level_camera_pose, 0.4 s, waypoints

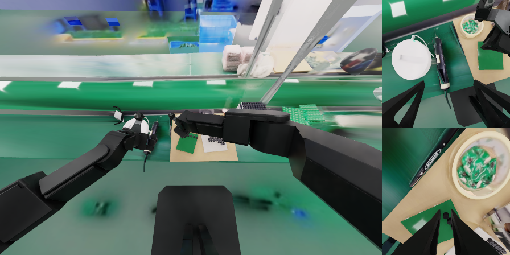R -41 607 312, -7 99 10, 66 -3 75, 21. L -212 506 237, 13 87 47, 96 0 -27, 99. Base. Camera 632, 0 87 50, 100 0 0
R490652328493599510566497575021 L447627309513587547596500473099 B500500500

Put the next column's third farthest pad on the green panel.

R491647326492599512570497571039 L447627309513587547596500473100
